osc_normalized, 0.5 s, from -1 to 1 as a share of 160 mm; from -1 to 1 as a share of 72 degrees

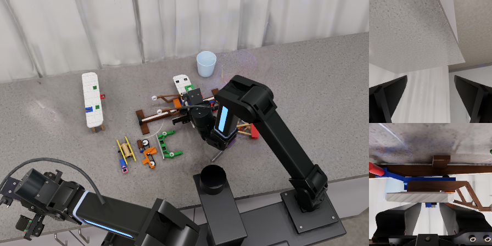R 465 -45 81, 92 7 -38, -8 100 0, 33. L 165 456 241, 38 51 -77, -83 56 -4, 73. Camera -237 174 1146, 50 -14 -85, -28 -96 0

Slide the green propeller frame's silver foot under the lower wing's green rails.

[-0.273, -0.494, 0.359, -0.079, 0.175, -0.019, 0.24, 0.620, -0.612, -0.170, -0.128, 0.120, -0.287, 0.00]
